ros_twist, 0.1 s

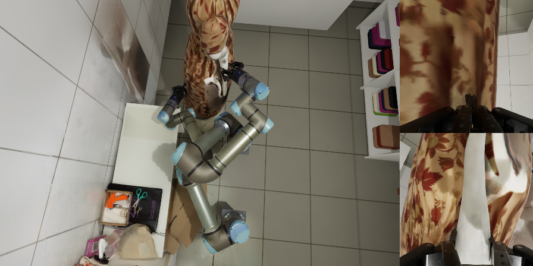R 169 -635 391, 57 -67 -47, 72 69 -10, 40. L 416 -629 107, -34 -91 -23, 94 -35 0, 0. Camera 250 -13 1454, 2 -20 -98, -100 -10 0

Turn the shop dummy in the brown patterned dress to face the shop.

right_twist: {linear: {x: -0.012, y: 0.000, z: -0.003}, angular: {x: 0.00, y: 0.00, z: 0.00}}
right_gripper: {position: 0.000}
left_twist: {linear: {x: -0.006, y: -0.001, z: -0.001}, angular: {x: 0.00, y: 0.00, z: 0.00}}
left_gripper: {position: 0.000}
